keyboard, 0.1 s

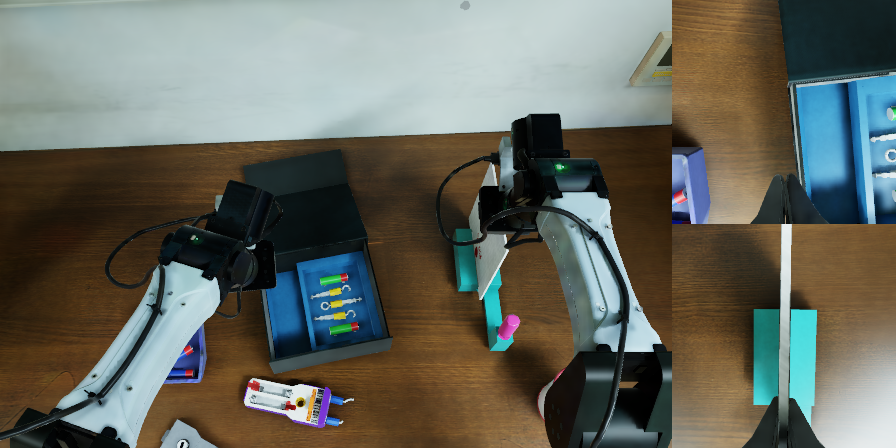R 244 763 416, -1 94 33, 100 2 -1, 3. L -150 779 337, -4 94 35, 100 1 10, 0. Camera 941, -1 88 47, 100 1 0

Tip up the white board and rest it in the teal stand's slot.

R> d2 f1 j1 x3
